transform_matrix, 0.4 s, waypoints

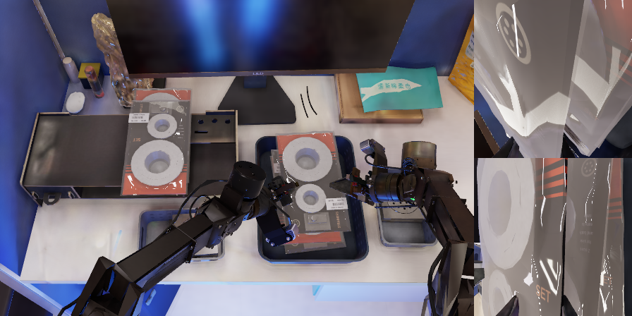R 423 -264 110, 40 69 -60, 4 -66 -75, 30. L 429 -151 109, 43 -71 -56, 9 65 -75, 29. Camera -7 3 1005, 51 -5 -86, -11 -99 0
right matrix: 0.914 0.036 0.404 0.423 -0.280 -0.664 0.693 -0.264 0.294 -0.747 -0.597 0.110; gripper: 0.030
left matrix: -0.898 0.088 0.432 0.429 -0.277 0.650 -0.708 -0.151 -0.343 -0.755 -0.559 0.109; gripper: 0.029

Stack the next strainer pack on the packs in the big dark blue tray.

right matrix: 0.921 0.027 0.390 0.420 -0.282 -0.644 0.711 -0.263 0.270 -0.765 -0.585 0.104; gripper: 0.023
left matrix: -0.893 0.092 0.441 0.428 -0.283 0.648 -0.708 -0.151 -0.351 -0.756 -0.552 0.104; gripper: 0.022
